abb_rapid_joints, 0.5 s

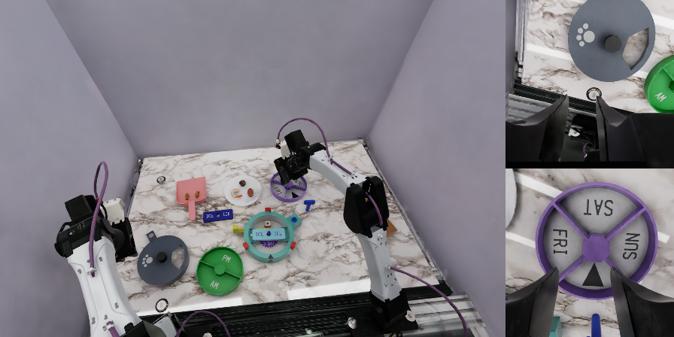R joints 19 133 119 -45 -3 -5, 515 -117 82, 45 22 -86, 41 -91 -1, 56. L joints 30 68 71 -68 7 13, 205 415 204, 40 12 -91, 28 -96 0, 29. Camera -100 73 882, 65 -4 -76, -9 -100 -2
T_ROB_R: MoveAbsJ [18.8,133.4,119.1,-44.8,-2.6,-4.7], vmax, fine, tool0;
T_ROB_R: g_MoveTo 56.1;
T_ROB_L: MoveAbsJ [30.2,67.6,70.5,-68.1,6.8,12.7], vmax, fine, tool0;
T_ROB_L: g_MoveTo 29.2;

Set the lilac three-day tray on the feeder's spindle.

T_ROB_R: MoveAbsJ [18.6,134.6,119.1,-42.1,-0.6,-2.9], vmax, fine, tool0;
T_ROB_R: g_MoveTo 56.4;
T_ROB_L: g_MoveTo 29.6;
